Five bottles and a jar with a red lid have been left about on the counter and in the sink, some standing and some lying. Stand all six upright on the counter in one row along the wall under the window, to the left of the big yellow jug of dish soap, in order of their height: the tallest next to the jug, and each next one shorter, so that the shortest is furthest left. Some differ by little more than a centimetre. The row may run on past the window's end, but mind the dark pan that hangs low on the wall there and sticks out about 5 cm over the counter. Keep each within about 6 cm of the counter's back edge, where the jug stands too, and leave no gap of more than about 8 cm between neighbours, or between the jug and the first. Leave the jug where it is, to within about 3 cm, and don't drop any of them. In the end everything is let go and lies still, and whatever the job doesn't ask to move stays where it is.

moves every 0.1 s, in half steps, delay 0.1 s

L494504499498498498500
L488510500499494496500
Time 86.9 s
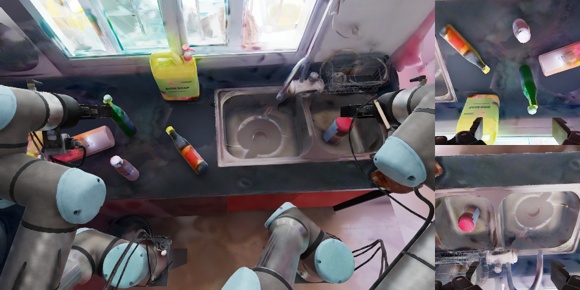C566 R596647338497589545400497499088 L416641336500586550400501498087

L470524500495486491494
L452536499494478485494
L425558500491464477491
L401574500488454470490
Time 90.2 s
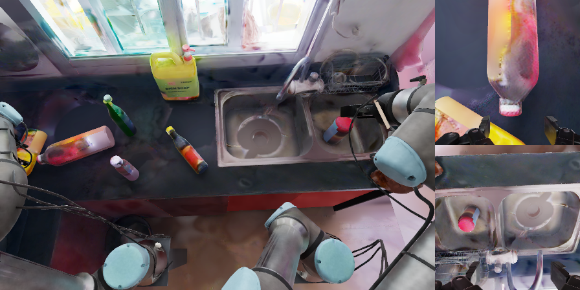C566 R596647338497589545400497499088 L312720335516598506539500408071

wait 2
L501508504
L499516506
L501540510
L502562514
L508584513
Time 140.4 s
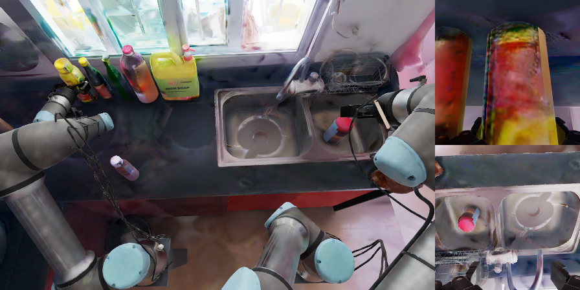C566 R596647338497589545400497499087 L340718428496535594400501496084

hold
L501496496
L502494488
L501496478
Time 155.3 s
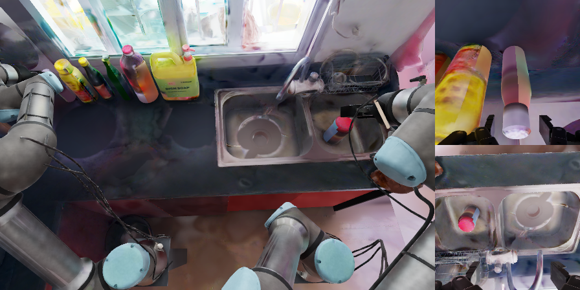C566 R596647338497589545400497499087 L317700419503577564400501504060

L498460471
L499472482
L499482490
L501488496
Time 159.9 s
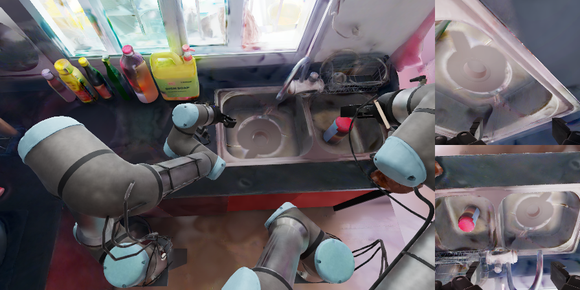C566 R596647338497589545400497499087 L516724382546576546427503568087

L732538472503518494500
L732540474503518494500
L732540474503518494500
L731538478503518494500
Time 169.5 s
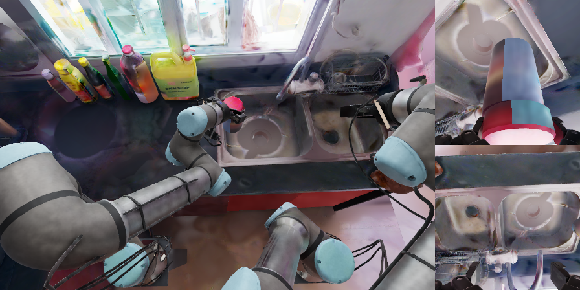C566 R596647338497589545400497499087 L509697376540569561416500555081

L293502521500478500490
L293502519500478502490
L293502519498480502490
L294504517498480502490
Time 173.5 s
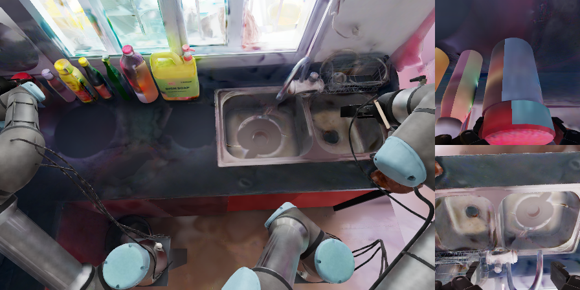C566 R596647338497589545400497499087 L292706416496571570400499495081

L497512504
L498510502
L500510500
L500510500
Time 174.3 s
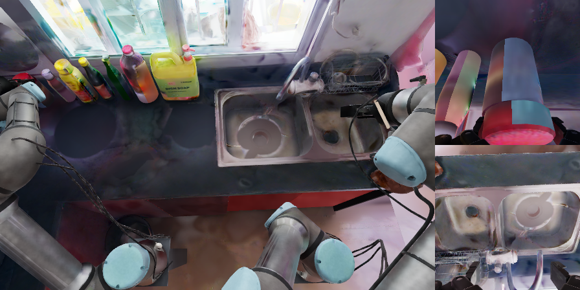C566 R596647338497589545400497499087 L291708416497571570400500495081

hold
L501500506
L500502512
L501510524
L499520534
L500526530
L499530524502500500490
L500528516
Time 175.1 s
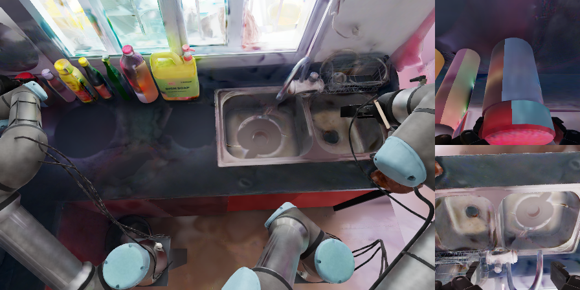C566 R596647338497589545400497499087 L292710419497571570400500495081

L499524510
L499516506
L501510504
L501504504
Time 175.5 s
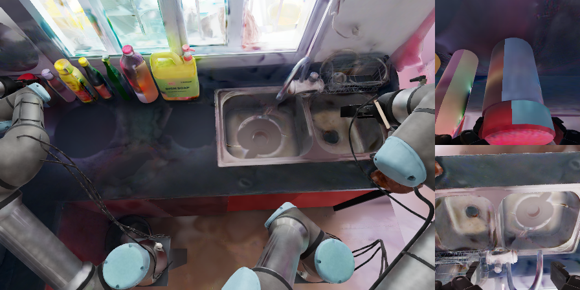C566 R596647338497589545400497499087 L291713420497571571400500495081

hold
hold
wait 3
L500498500500502500514
L498498498500500500506
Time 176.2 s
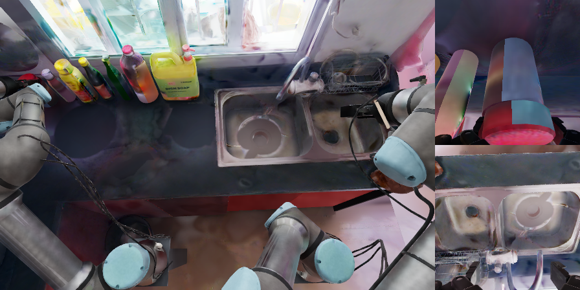C566 R596647338497589545400497499087 L292713421497571571400500495081

L498498498500500500506
L498498498500500500506
L499492492500500500506
L498486486
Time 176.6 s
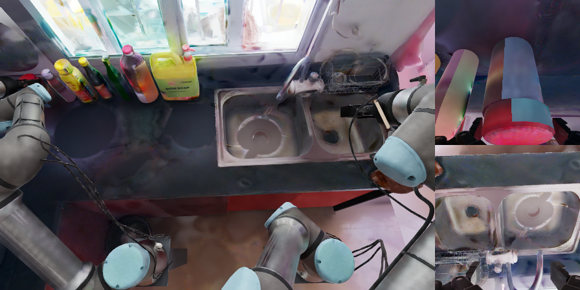C566 R596647338497589545400497499087 L292713421497571571400500495087

L500472472
L502462460
L502444444
L504428432
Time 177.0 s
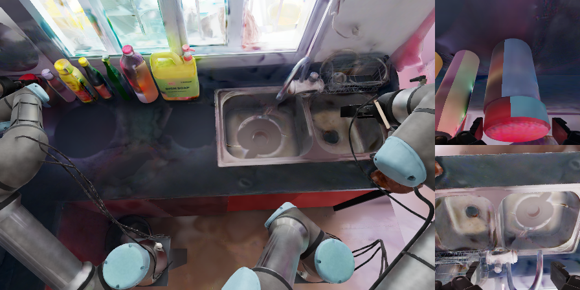C566 R596647338497589545400497499087 L292710417497571571400500496087

L508416432497502504500
L511406439495502505500
L518388456492506511500
L524372473488508516500
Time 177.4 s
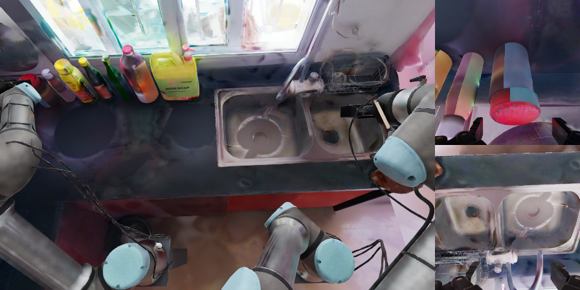C566 R596647338497589545400497499087 L293700410497571570400499496087

L522352473490508517500
L518336470490506517500
L505344452497500504500
L491358436505496493500
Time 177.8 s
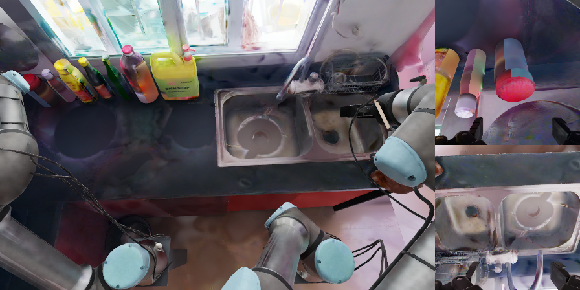C566 R596647338497589545400497499087 L295682407494574567400492500087

L485392435510494485500
L480420439513492482500
L486448458510494485500
L490468472505496491500
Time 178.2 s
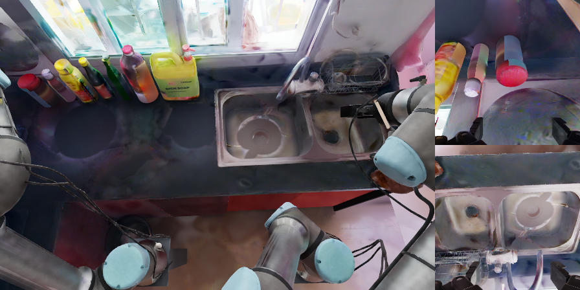C566 R596647338497589545400497499087 L293670400497572570400498497087

L494482485503496494500
L497490492
L499494496
L501496496
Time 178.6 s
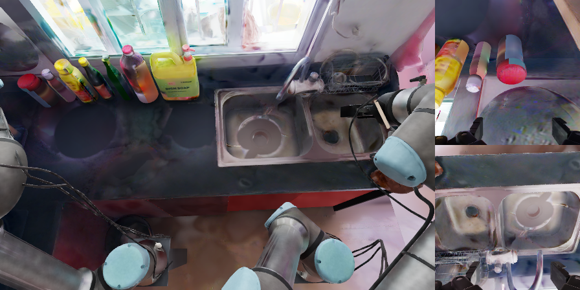C566 R596647338497589545400497499087 L292668398497571571400500496087

L500496498
hold
hold
hold
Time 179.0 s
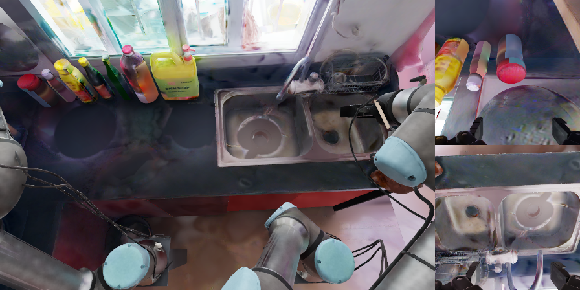C566 R596647338497589545400497499087 L292667398497571571400501495087

hold
hold
hold
hold
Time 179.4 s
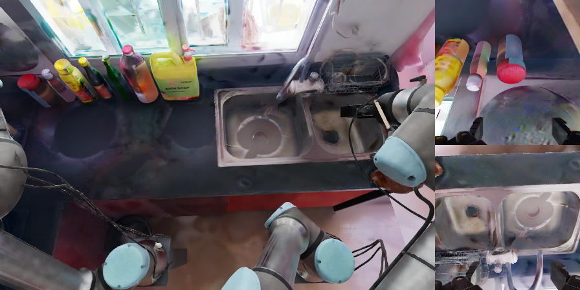C566 R596647338497589545400497499087 L292668398497571571400501495087

hold
hold
hold
hold
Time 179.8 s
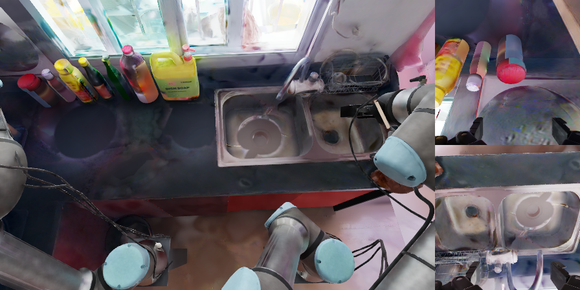C566 R596647338497589545400497499087 L292668398497571571400501495087

hold
hold
hold
hold
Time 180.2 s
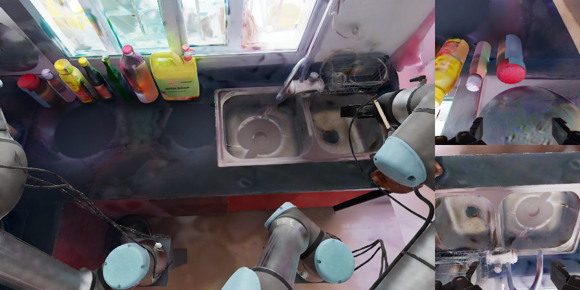C566 R596647338497589545400497499087 L292668398497571571400501495087

done
